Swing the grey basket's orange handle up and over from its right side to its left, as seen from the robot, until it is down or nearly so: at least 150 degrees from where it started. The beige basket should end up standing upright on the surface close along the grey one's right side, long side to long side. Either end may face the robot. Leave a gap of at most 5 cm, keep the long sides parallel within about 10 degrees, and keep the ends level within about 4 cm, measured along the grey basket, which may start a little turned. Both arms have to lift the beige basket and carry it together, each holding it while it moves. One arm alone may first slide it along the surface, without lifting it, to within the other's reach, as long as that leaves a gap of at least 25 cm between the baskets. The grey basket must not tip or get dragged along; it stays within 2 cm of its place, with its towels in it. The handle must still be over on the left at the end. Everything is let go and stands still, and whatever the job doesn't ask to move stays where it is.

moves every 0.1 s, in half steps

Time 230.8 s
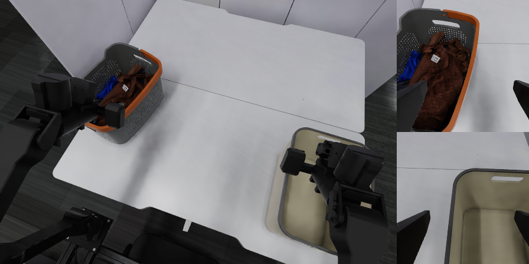C565 R577640296519568571596502473086 L430632338523564573595500470086

R512504492498500501500 L501506504496502501500
R524506484496500501500 L503510508492504503500
R555516463489502504489 L503522516485508507491
R575520447485502505489 L505532521479510511491
R597526432482502508489 L508544531469516515487
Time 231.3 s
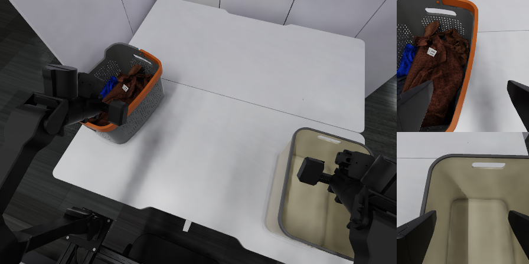C565 R590644288517575564596503471071 L431637342523574563593501464072

R606530426480502509491 L510552537463520517492
R609532423478502510487 L510554541461520517484
R609530423478502510493 L509556539460518520494
R601528430480502509489 L511548532465516516487
R591524438484502508500 L507540527473514513500
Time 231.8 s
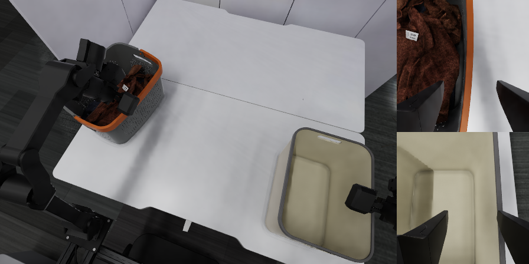C565 R616651269511586550595506468047 L434651351519593533586500449047

R562516458489500504495 L504524520482510508493
R537510473492500503500 L502516512489506506500
R513502489 L499504504
R507500496
hold
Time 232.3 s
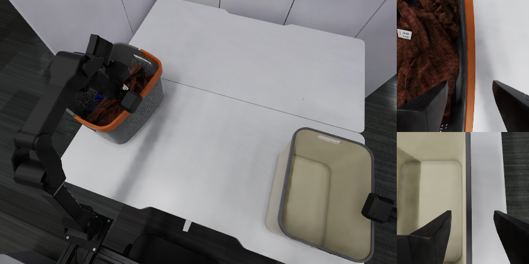C565 R623653264509588546594507467043 L435654353517595525584499446044

hold
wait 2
R499508504 L503510503
R501518510 L506518504
R505540521500500500492 L510538509500500500491
R508552531500500500492 L511552515500500500491
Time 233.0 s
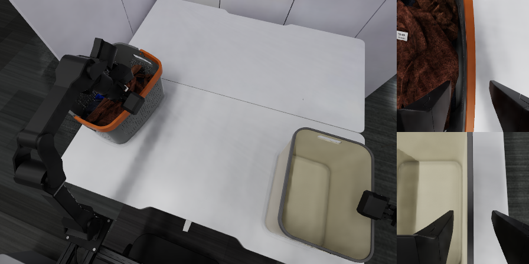C565 R624658267509588546595507468035 L436659354517595526584499445034

R506544525498500501494 L509544514500500500495
R503530516 L505530509
R503512508500500500465 L503512503500500500472
R503506501500500500470 L500506500498500501477
R500500500500500500484 L500500500499500498489
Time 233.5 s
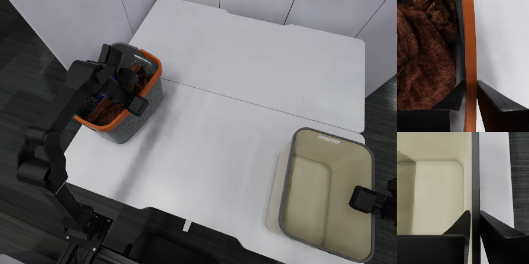C565 R624664270509589546595507468007 L437664356517595525584499445008

R500500500500500500494
R499502498500500500494
R500500500500500500494
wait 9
R496500501 L499490498494500494500
R491500503 L499478498490500484500
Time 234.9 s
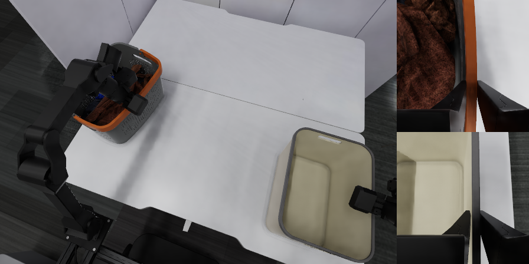C565 R624664270509589546595507468007 L437663356521595523584495446008

R479502507500502500494 L498466501485500475500
R468502511 L498460501484500472500
R456502515500504500494 L498464501485502475500
R447502518 L497472499489502480500
R442502522501504502494 L500484500494500489535
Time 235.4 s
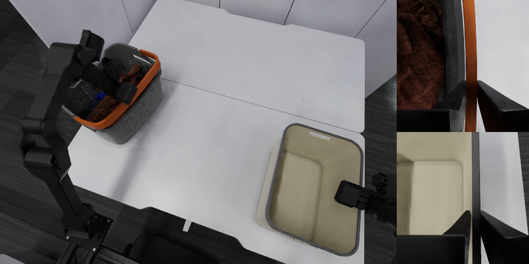C565 R614664274511589545594506466006 L436655356539591512581473448014

R440502522501506502494 L503494501499500496535
R440502522 L499514504518498523523
R438504523500504500495 L494530506537496549500
R440502522501504502495 L491532511548496560500
R439504520501504502495 L489526510549498557500
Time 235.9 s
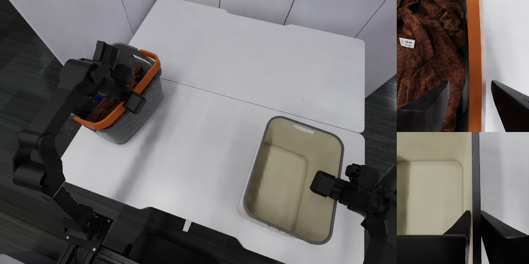C565 R599664280512589545592506462006 L435660357510593535584511447042

R439502520501504502495 L487520511542500551500
R439502520500504500495 L483516512534500545500
R439502520498506501495 L486492509515500518500
R440502522 L492472503498500494500
R442502522501504502495 L491452505491500486500
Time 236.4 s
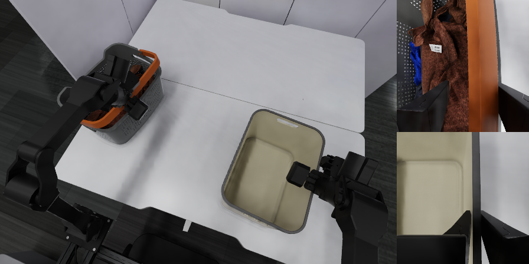C565 R584664285514589544591506458006 L432658359494587550579535450042

R441502520501504502495 L485444507494500489500
R439502520500506500495 L475432513502502493500
R440502522 L466426518508502497500
R442502522500504500495 L447426518503502491500
R442502522501504502495 L431428515498502482500
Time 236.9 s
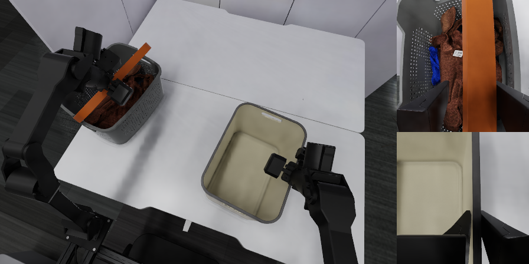C565 R570664291517588544589506455006 L422641363501586550582529450042

R439500520501504502495 L413442518498504475500
R444502521499506503495 L406454521502502474500
R453502516 L397476526508500472500
R463500515 L398490528513500468500
R473500509 L398510530510500480500
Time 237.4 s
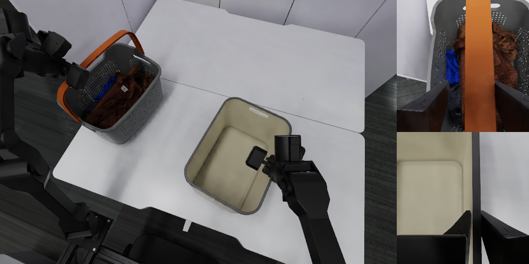C565 R558664295517589543588506452006 L397634369521581555587510451042

R483500506 L399522527506496494500
R492502503 L408540522497488492500
L417552517489480485500
L436558522489486487500
L448560526492492496500
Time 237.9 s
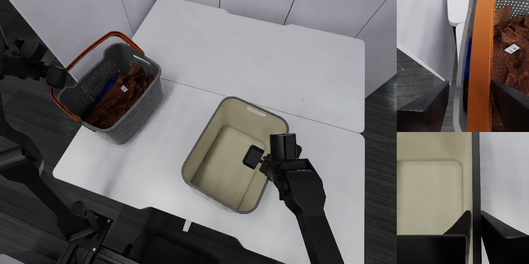C565 R556664296517589543588506452006 L376646374522582553592501461042

L464558525495498497500
L473554520495498497500
L481546513493500498500
L487538511493500498500
L492518507
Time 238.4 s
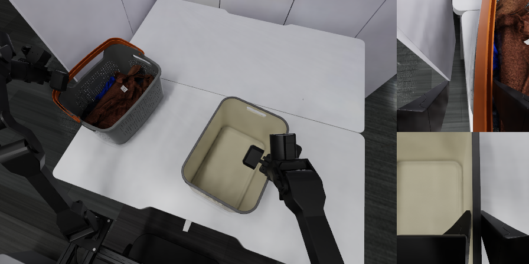C565 R556664296517589543588506452006 L371658378523584549592497461042

L499506503
hold
hold
hold
hold
R500498500500502500539 L496490489
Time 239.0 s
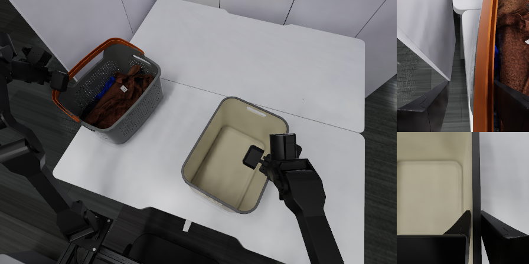C565 R556664296517589543588506452009 L370658378523584549592497461042

R501498497500502500539 L493478479501498504500
R500494500502500499532 L487454454502496506500
R499494498502500499510 L484436434502496506500
R498486494 L513430418502498506500
R497484492 L542432410502498506500
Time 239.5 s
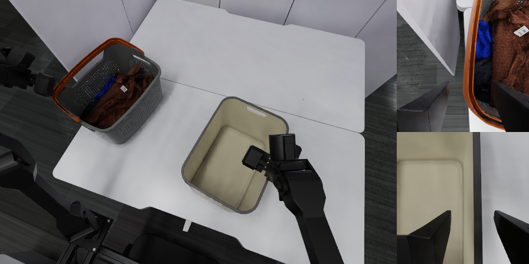C565 R556663295517589543588506452044 L370644363518584551593502464042

R496476489 L593468431501502502500
R496470487 L626498456499504498500
R494464483 L645516468496504495500
R494462481 L642514465499504496500
R491460473 L642512465499504496500
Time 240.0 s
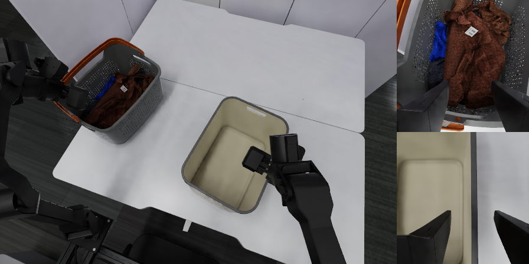C565 R554655292517589543588506452044 L402643352520585550592501461042

R487460468501500502500 L642512465499504496500
R485474463500500506500 L642510465499504496500
R483486457501500510500 L640510466499504496500
R484498459504500511500 L643510467497504497500
R485502463504498511500 L642510465497504497500
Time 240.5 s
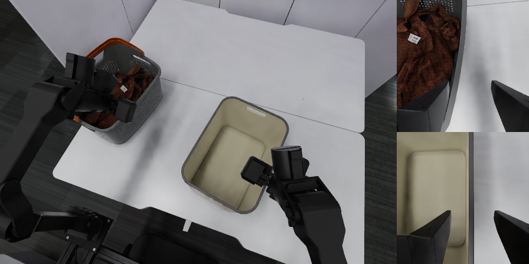C565 R550651282511589544587512453044 L438646343524585547590498457042

R487504468503500509500 L642510465499504496500
R490504472503500508500 L640510466499504496500
R492504477502500506500 L640510466497504497500
R494502481502500506500 L642508465497504497500
R494500487 L642510465499504496500
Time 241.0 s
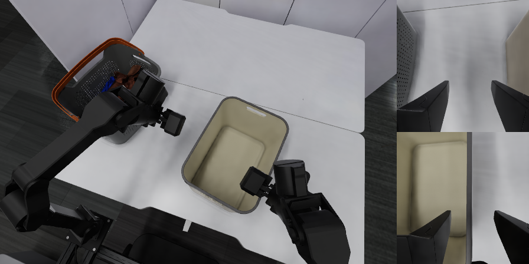C565 R548652276506589546587518453044 L473648334527585545589496454042

R497500492 L642508465499504496500
R499500496 L625508471497504497500
L611506473
L574504482499502498500
L549504488
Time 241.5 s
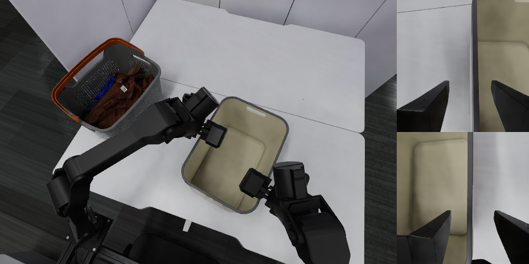C565 R547652276505589546586519454044 L500650327530585544587494452042

L520502496
L506502498
hold
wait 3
R501506502 L503506501
R502512506 L504510507
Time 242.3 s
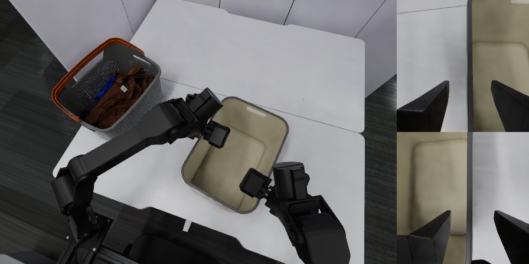C565 R547652276505589546586519453044 L501651327530585544587494451042

R501530515501500502494 L511526513
R501542523501500502494 L515538518
R502548525500498500494 L518542521500500500492
R503546522 L517542520500500500492
R501534516 L513530515
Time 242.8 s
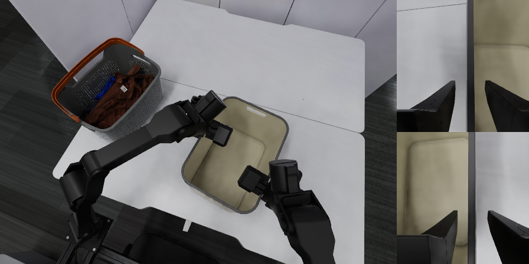C565 R548662281505588546586520453032 L505659331530585544588494452032

R501524510 L510520509
R501512504500500500467 L504508505500500500466
R498506501498500501467 L501504502500500500466
R498500501498500501482 L500500500500500500482
R500500500500500500494 L502502499500502500494
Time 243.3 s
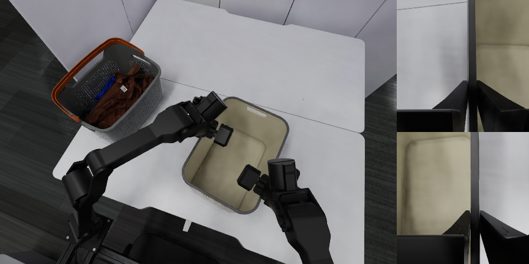C565 R548664282505589546586519453007 L505661332530585544587494452007

R500500500500500500494 L503500501500502500494
R500502500500500500494 L500500500500500500494
hold
hold
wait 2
R496490501 L497490503
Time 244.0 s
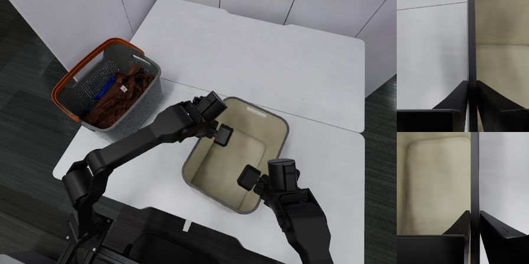C565 R548664282505589546586520453007 L505661332530585543587494452007

R491480503 L493480504
R477454512 L477456512
R467436520 L465438520500502500494
R437440534501502502494 L440440535
R414452546 L417454549502504499494
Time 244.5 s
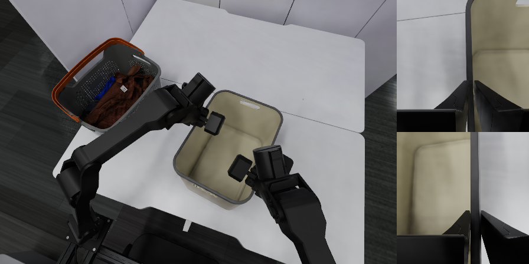C565 R538654287505589545586519453007 L496650338530585543587494451002

R400476555503504501494 L405482555
R397490558 L401502556501504502500
R394500556503504501494 L401510558
R500500500500500500494 L500500500500500500500
R500500500 L500500500
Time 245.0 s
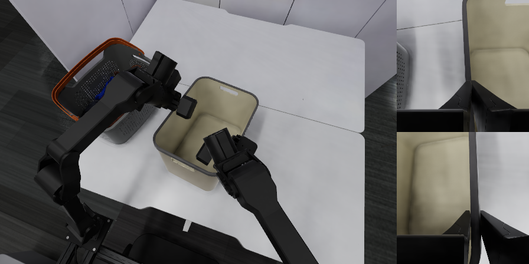C565 R522653295506589545586518452007 L481649347532585543586493450000

R492498509 L496502501
R476496510 L474504517
R499496503
R500496500
R501494502
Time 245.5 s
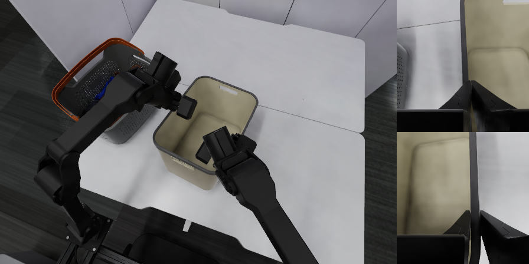C565 R520653296506589545586518452006 L479649349531585543586493450000

hold
hold
hold
hold
R499506496503502501494 L499502498501500502540
R496516489504502499494 L501502496501500502540
